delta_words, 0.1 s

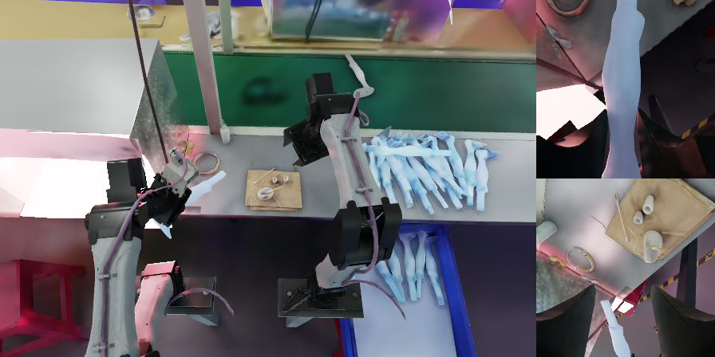R 82 685 453, -10 95 29, 44 30 -85, 54. L -205 709 311, 35 74 57, 78 10 -62, 27. Camera 885, 2 88 48, 100 -2 0

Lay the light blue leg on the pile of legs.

R left 65 up 10 away 7 tipnear 3 ccw 4 tipright 3 open 1 L right 54 down 6 away 52 tipaway 2 cw 3 tipright 10 close 27
